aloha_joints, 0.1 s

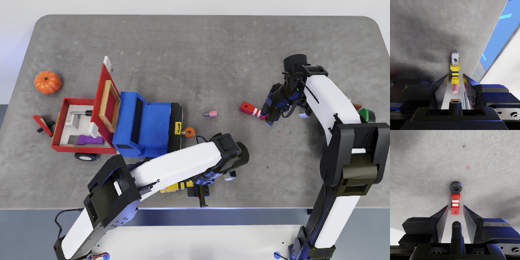R joints 2 116 89 -51 -17 121, 428 -240 55, 15 28 -95, -88 47 0, 34. L joints -62 127 103 -84 -9 20, 192 7 48, -4 35 -93, -99 -11 0, 35. Camera 9 -5 835, 41 -1 -91, -1 -100 1
[-1.084, 2.225, 1.802, -1.464, -0.158, 0.349, 0.40, 0.042, 2.019, 1.560, -0.893, -0.289, 2.116, 0.39]

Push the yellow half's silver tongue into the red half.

[-1.076, 2.213, 1.711, -1.366, -0.162, 0.355, 0.40, 0.060, 2.061, 1.522, -0.799, -0.284, 2.138, 0.39]
